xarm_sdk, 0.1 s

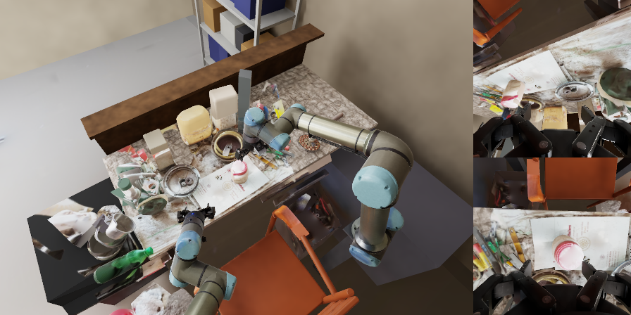R 582 -183 204, 7 0 -100, 0 100 0, 88. L 482 153 220, 62 -36 -69, 46 89 -5, 88. Camera 33 256 1267, 45 -30 -84, -56 -83 0
right.set_servo_cartesian([582.3, -183.2, 204.0, 179.9, 4.3, -179.9])
right.set_gripper_position(850)
left.set_servo_cartesian([482.4, 153.2, 220.1, -176.3, 45.9, 155.5])
left.set_gripper_position(850)

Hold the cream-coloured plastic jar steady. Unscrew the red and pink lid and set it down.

right.set_servo_cartesian([605.8, -145.8, 168.9, 179.7, 1.1, -179.8])
left.set_servo_cartesian([500.5, 88.2, 182.7, -176.6, 49.1, 150.8])
